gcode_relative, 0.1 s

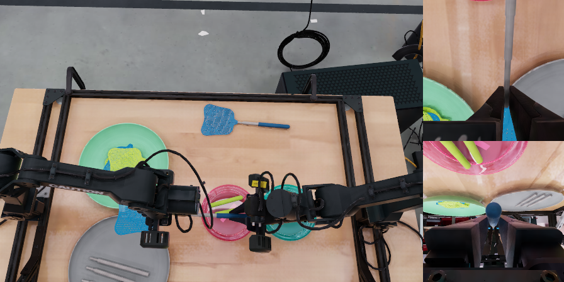R -23 -87 123, 0 80 -60, -100 1 1, 12. L -21 88 122, 0 -7 -100, -100 2 0, 5. Camera -189 -28 1021, 37 0 -93, 2 -100 1

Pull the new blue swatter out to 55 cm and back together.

T1 G91 G1 X0.3 Y6.1 Z-0.7 A0.0 B0.0 C0.0 S0.0
T2 G91 G1 X0.2 Y-5.6 Z0.2 A0.2 B0.0 C0.1 S0.0
